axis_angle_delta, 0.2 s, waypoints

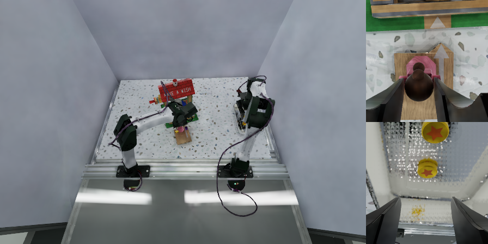R 344 -419 67, -10 -2 -100, 19 -98 0, 52. L 269 23 116, 54 14 -83, 25 -97 0, 29. Camera -208 -47 932, 51 5 -86, 1 -100 -5

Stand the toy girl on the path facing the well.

right position: 0.1 -0.1 -0.1; rotation: -0.23 0.57 -0.79 0.4; gripper: 5.2
left position: 1.0 0.4 0.4; rotation: 0.40 -0.88 0.25 4.5; gripper: 0.0
